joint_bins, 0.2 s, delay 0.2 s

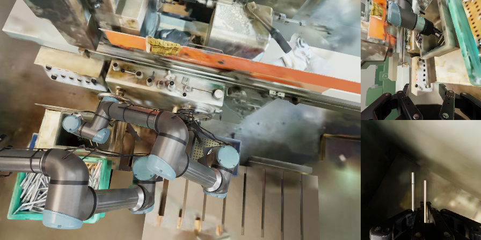R joints 152 -48 76 -118 -90 224, 228 500 22, 0 0 -100, 31 -95 0, 9. L joints 170 -60 70 -71 -143 29, 192 795 278, 74 -42 -53, -50 19 -85, 70. Camera -51 117 1288, 24 -10 -97, -13 -99 7

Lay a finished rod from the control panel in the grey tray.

128 127 127 130 128 128 146 128 128 128 128 128 128 204
